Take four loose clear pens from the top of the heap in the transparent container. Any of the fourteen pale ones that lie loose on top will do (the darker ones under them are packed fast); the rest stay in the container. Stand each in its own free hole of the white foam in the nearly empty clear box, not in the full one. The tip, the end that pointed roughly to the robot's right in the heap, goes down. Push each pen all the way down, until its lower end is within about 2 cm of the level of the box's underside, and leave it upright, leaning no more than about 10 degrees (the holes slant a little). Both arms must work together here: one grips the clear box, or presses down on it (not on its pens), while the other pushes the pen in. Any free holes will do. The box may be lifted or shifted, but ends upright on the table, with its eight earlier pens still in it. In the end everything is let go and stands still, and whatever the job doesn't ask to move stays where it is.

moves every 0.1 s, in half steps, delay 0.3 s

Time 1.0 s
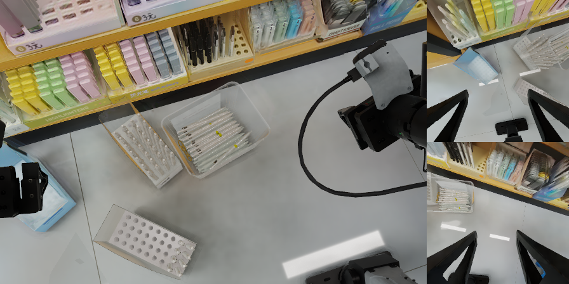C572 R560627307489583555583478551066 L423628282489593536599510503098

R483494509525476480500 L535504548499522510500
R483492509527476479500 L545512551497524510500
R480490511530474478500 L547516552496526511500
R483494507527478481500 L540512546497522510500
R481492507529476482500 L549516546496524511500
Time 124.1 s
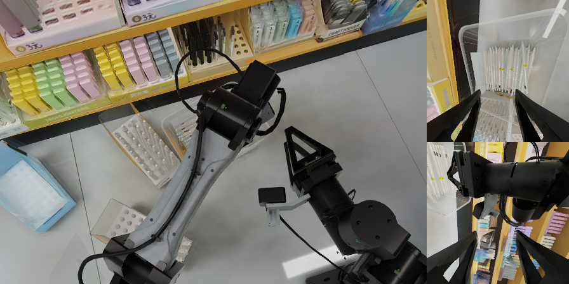C572 R533633298461508592486401502065 L504667314485592537546540421065

L500488500
L500488500
L498488499
L499488498
L499488498
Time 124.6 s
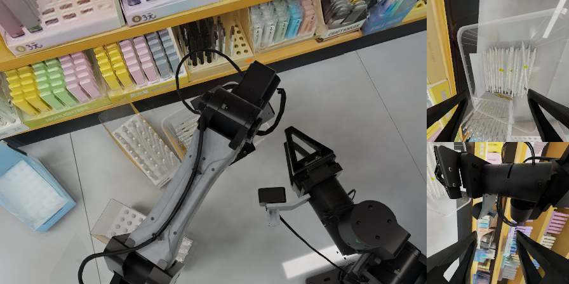C572 R533633298461508592486401502065 L505668315485592537546540421098

L500492500
hold
hold
L498504499
L499508498
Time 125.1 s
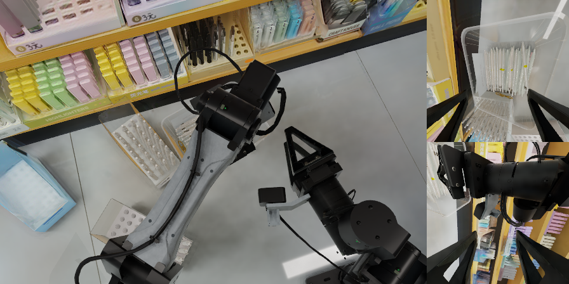C572 R533633298461508592486401502065 L505666315486591539547541421098

L499510498
L499510498
L499508498
L498508499
L498508499
L500508500
L500508500
L500508500
